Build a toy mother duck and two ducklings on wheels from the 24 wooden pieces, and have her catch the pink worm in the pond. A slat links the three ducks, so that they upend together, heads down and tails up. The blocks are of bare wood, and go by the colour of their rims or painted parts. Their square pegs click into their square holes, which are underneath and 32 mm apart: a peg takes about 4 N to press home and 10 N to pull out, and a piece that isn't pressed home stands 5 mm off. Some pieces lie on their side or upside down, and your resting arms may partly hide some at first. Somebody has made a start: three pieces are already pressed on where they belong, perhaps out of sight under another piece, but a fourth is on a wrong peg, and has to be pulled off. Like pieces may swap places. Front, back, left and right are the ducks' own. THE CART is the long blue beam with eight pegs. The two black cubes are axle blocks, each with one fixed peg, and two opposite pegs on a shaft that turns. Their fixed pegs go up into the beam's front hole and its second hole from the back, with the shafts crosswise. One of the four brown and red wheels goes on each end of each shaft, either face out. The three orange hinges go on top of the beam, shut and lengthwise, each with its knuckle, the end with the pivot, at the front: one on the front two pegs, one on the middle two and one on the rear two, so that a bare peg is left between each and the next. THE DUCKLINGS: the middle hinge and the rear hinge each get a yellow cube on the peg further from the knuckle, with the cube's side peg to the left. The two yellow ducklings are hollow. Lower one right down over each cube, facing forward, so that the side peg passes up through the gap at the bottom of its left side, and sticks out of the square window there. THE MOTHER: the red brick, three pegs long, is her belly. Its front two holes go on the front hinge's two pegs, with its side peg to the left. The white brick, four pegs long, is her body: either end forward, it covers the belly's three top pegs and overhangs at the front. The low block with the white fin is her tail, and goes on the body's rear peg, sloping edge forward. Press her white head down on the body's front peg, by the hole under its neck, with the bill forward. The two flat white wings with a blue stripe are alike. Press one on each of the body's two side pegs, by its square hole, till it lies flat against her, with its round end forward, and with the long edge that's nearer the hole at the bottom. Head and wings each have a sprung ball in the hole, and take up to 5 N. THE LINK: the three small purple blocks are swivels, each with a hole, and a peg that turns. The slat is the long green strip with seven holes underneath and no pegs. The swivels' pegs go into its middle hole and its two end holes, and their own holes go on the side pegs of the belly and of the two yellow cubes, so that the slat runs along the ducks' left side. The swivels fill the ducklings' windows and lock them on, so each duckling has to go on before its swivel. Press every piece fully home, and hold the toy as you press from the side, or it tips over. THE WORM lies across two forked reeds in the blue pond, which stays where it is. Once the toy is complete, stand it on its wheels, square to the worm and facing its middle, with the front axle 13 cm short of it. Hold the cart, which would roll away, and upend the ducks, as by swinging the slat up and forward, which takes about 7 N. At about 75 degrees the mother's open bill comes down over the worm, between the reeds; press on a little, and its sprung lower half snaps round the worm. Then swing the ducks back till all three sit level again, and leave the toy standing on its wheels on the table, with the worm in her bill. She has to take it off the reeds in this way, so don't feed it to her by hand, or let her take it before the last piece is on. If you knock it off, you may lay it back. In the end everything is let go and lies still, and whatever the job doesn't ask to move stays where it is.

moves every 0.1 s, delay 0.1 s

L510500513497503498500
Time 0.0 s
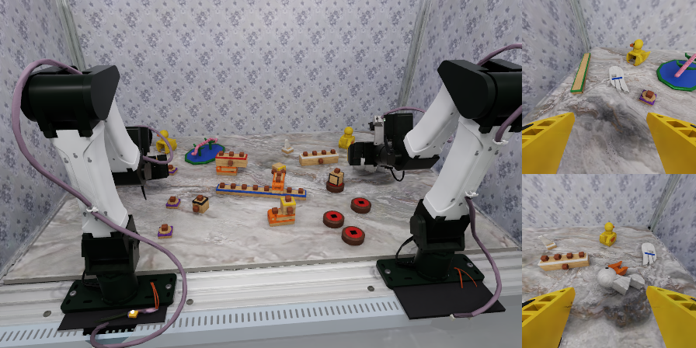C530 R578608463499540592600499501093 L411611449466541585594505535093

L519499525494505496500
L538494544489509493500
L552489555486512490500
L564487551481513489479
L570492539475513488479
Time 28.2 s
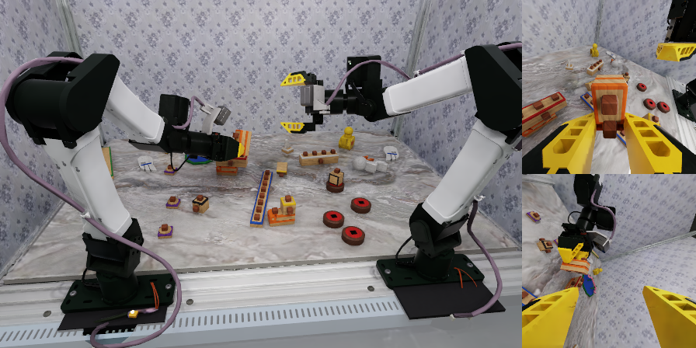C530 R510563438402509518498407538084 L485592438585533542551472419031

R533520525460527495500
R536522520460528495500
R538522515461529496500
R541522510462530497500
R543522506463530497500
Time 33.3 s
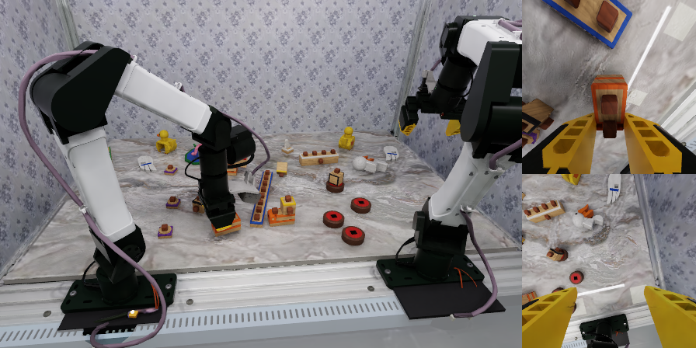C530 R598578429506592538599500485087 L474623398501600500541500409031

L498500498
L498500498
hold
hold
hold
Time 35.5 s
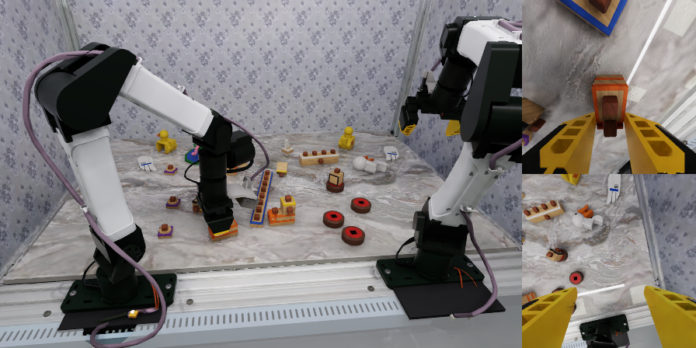C530 R598579429506592538599500485087 L472625396498600498541498409046

L503499502
L501499501
hold
L501484501
L503469502500498500500
L510445513500491500500
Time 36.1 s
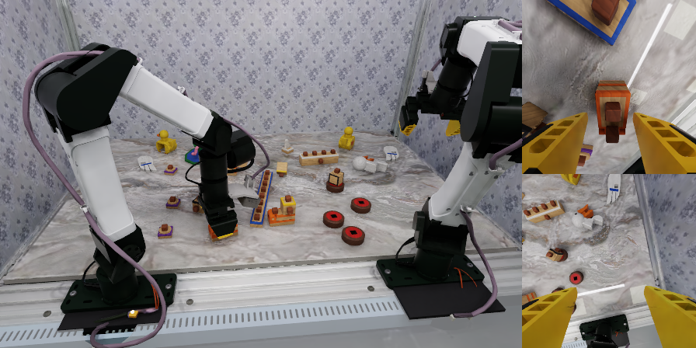C530 R598579429506592538599500485087 L473625397500600499541499409058

L517427523500485500500
L525430537500473500500
L526447543496463503500
L523475547492455505500
L522490551492451505500
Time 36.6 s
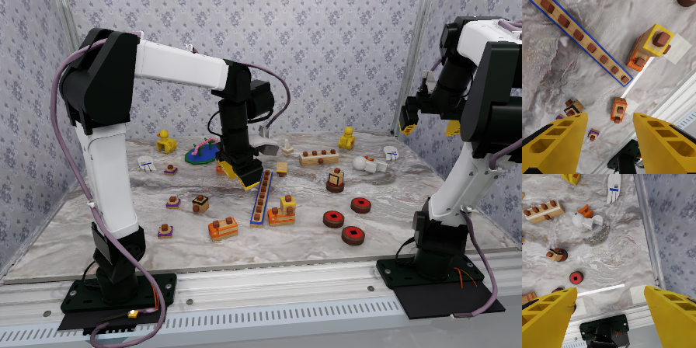C530 R598579429506592538599500485087 L488601414505600505562500422058

L521506552494449504500
L521517553496448502500
L513532542496455502500
L507543532497463502500
L502541519498475501500
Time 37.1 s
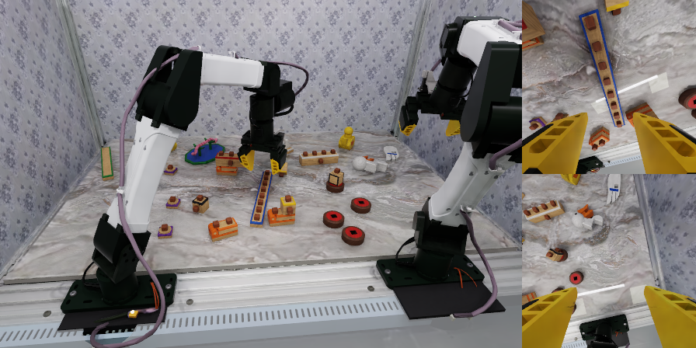C530 R598579429506592538599500485087 L499609435501600500595499468058

L504535516501483499500
L502520512502490498500
L499512508501493499500
L498507506500496499500
L497506504499497500500
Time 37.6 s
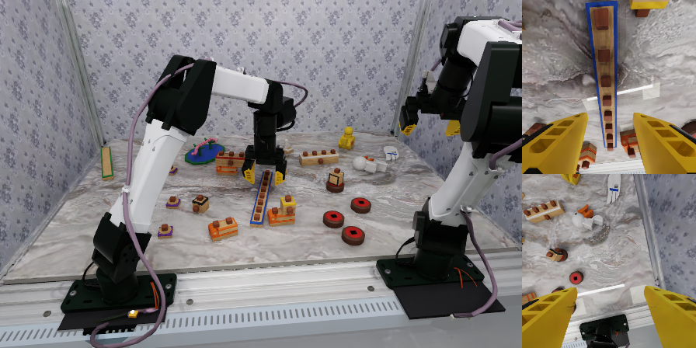C530 R598579429506592538599500485087 L500619438501600500599499484058

L495506503
L495506503
L496505502
L498503501
hold
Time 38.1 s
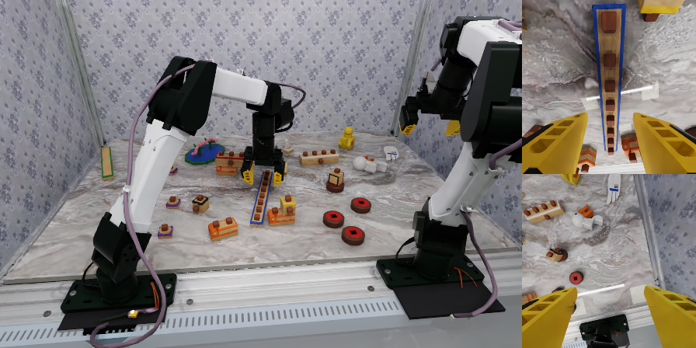C530 R598579429506592538599500485087 L499620439500600500599500487058

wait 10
L501506500
L501513500
L501519500
L501525500
L500525499
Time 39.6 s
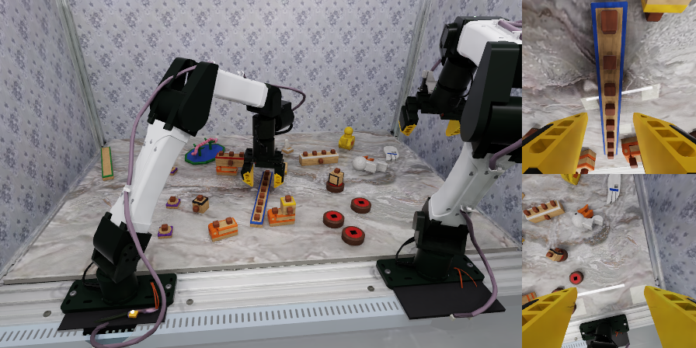C530 R598579429506592538599500485087 L499622440500600500599500487058

L501522499
L501515500
L501510500
L500507499
L500507498
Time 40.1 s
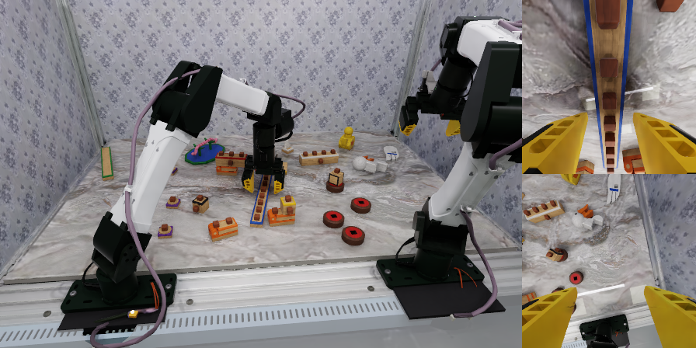C530 R598579429506592538599500485087 L500627440500600500599500487058

L499507497
L499506498
L500503499
hold
hold
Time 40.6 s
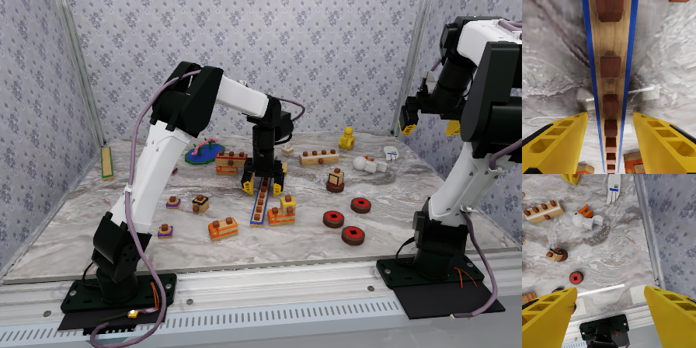C530 R598579429506592538599500485087 L499629440500600500599500487058

hold
L500500499500500500460
L500500499500500500460
L500499499500500500462
L500499499500500500470
